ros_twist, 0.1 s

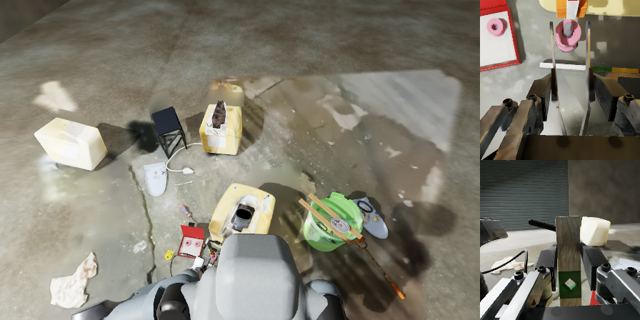R 272 196 364, 30 93 19, 95 -31 0, 26. L 212 223 151, 40 -13 -91, -31 -95 0, 43. Camera -57 26 1475, 62 3 -79, 4 -100 -1

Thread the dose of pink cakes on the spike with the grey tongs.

right_twist: {linear: {x: 0.000, y: 0.000, z: 0.000}, angular: {x: 0.00, y: 0.00, z: 0.00}}
right_gripper: {position: 0.000}
left_twist: {linear: {x: 0.003, y: 0.004, z: 0.001}, angular: {x: 0.02, y: 0.00, z: -0.02}}
left_gripper: {position: 0.055}
